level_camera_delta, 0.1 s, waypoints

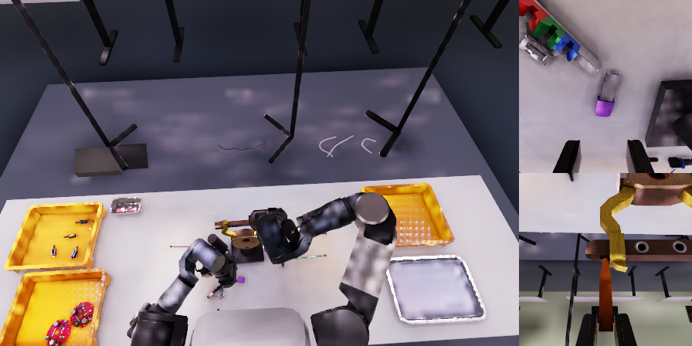R 18 951 491, -6 72 69, -100 1 -9, 11. L -110 1243 368, 32 95 0, 0 0 100, 34. Camera 1317, -1 82 57, 100 1 0

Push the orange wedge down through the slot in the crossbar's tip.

R500503500500500500489 L499500500500500500499
